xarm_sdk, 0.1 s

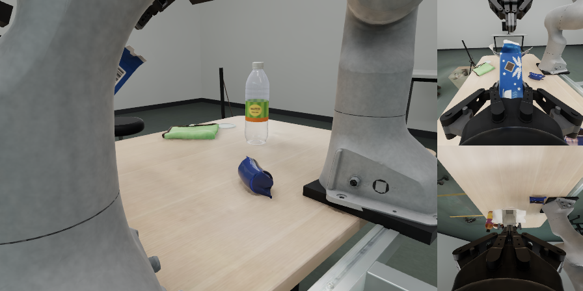R 331 -9 315, 2 70 -71, -100 2 0, 1. L 337 107 197, -3 -92 -38, -100 4 -1, 47. Camera -239 281 256, 74 -61 -29, -64 -77 -1
right.set_servo_cartesian([330.7, -8.6, 315.5, 180.0, 44.4, -91.3])
right.set_gripper_position(13)
left.set_servo_cartesian([337.3, 106.7, 196.6, -178.4, -67.5, -93.6])
left.set_gripper_position(472)

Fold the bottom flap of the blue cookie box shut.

right.set_servo_cartesian([333.5, -7.5, 313.4, 180.3, 44.8, -91.2])
right.set_gripper_position(0)
left.set_servo_cartesian([336.2, 104.8, 195.6, -180.4, -68.3, -91.1])
left.set_gripper_position(473)
